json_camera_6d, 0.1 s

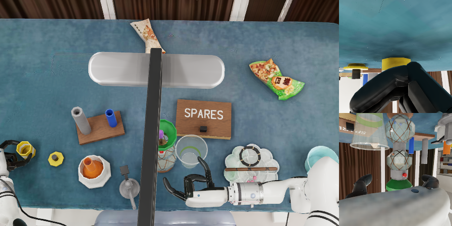R 38 151 1061, -49 -65 58, -86 47 -20, 99, tips -2 74 140, -10 163 144, -18 70 92, -34 75 80, -51 77 69. L -456 118 1237, 59 -37 71, -72 -64 27, 43, tips -1 94 124, 16 132 147, 20 69 88, 37 74 78, 53 77 69. Camera 1209, 0 -42 -91
{"right": {"position": [0.038, 0.151, 1.061], "rotation": [0.139, 0.600, 0.788, -0.860, 0.467, -0.204], "gripper": 0.099, "thumb": [-0.002, 0.074, 0.140], "index": [-0.010, 0.163, 0.144], "middle": [-0.018, 0.070, 0.092], "ring": [-0.034, 0.075, 0.080], "little": [-0.051, 0.077, 0.069]}, "left": {"position": [-0.456, 0.118, 1.237], "rotation": [-0.358, 0.674, 0.646, -0.722, -0.639, 0.267], "gripper": 0.043, "thumb": [-0.001, 0.094, 0.124], "index": [0.016, 0.132, 0.147], "middle": [0.020, 0.069, 0.088], "ring": [0.037, 0.074, 0.078], "little": [0.053, 0.077, 0.069]}}

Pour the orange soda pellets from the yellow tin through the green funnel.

{"right": {"position": [0.038, 0.151, 1.061], "rotation": [0.139, 0.601, 0.787, -0.860, 0.467, -0.204], "gripper": 0.104, "thumb": [-0.002, 0.074, 0.140], "index": [-0.010, 0.162, 0.144], "middle": [-0.018, 0.070, 0.092], "ring": [-0.034, 0.075, 0.080], "little": [-0.051, 0.077, 0.069]}, "left": {"position": [-0.453, 0.119, 1.238], "rotation": [-0.359, 0.673, 0.647, -0.719, -0.641, 0.269], "gripper": 0.028, "thumb": [0.000, 0.093, 0.124], "index": [0.016, 0.132, 0.147], "middle": [0.020, 0.069, 0.088], "ring": [0.037, 0.074, 0.078], "little": [0.053, 0.077, 0.069]}}
